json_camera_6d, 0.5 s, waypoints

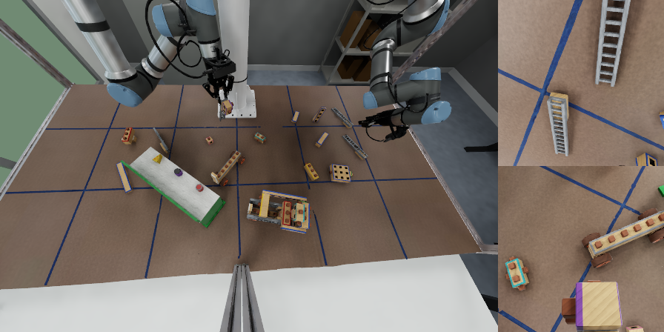R -118 -297 685, 7 59 81, -84 48 -27, 31. L 644 -253 848, -12 -20 97, -88 47 -2, 46. Camera 809, 5 -42 -91
{"right": {"position": [-0.118, -0.297, 0.685], "rotation": [0.543, 0.655, -0.526, -0.836, 0.477, -0.270], "gripper": 0.031}, "left": {"position": [0.644, -0.253, 0.848], "rotation": [0.450, 0.863, 0.230, -0.885, 0.465, -0.016], "gripper": 0.046}}

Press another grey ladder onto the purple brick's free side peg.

{"right": {"position": [-0.118, -0.297, 0.685], "rotation": [0.543, 0.654, -0.526, -0.836, 0.477, -0.270], "gripper": 0.000}, "left": {"position": [0.736, -0.249, 0.869], "rotation": [0.288, 0.911, 0.295, -0.907, 0.358, -0.223], "gripper": 0.047}}
